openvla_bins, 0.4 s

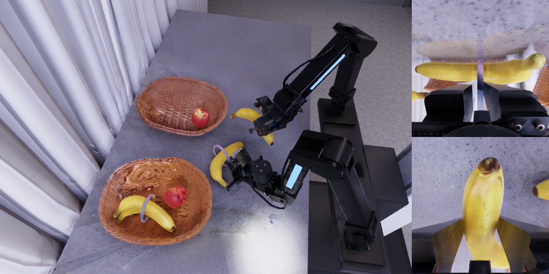R 220 -31 1086, -16 20 97, -93 30 -22, 37. L 87 97 1035, -62 -32 72, -74 56 -38, 9. Camera 958, 0 -56 -83

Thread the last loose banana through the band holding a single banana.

123 136 125 128 105 94 0 128 128 128 128 128 128 0
